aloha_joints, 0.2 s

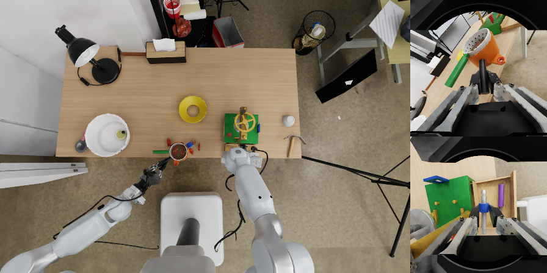R joints 76 75 -139 96 -106 31 32, 530 -310 87, 20 -26 -94, -96 16 -25, 23. L joints -16 -16 74 -126 -44 14 -10, 481 90 109, 69 -57 -45, -72 -48 -50, 17. Camera 474 -110 1127, 13 0 -99, -2 -100 0
[-0.277, -0.277, 1.295, -2.204, -0.775, 0.247, -0.173, 0.17, 1.321, 1.310, -2.424, 1.667, -1.855, 0.537, 0.561, 0.23]

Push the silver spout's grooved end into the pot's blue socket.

[-0.277, -0.277, 1.295, -2.204, -0.775, 0.247, -0.173, 0.00, 1.347, 1.234, -2.402, 1.667, -1.750, 0.567, 0.533, 0.00]
